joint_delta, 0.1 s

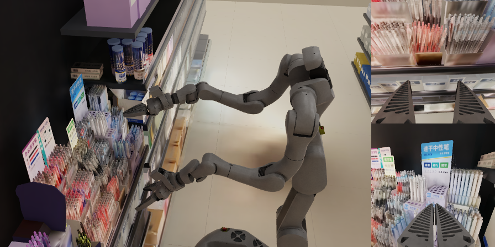R joints -48 -11 -14 -96 15 -38 7, 668 -74 288, 90 36 -24, 37 -93 1, 5. L joints 68 0 1 -102 0 55 -1, 524 224 24, 76 -1 -65, -2 -100 -1, 119. Base. Camera 89 1535 1385, 14 -81 -56, -99 -17 0

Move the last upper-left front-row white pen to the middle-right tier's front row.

R501499489510491503498495 B500500500
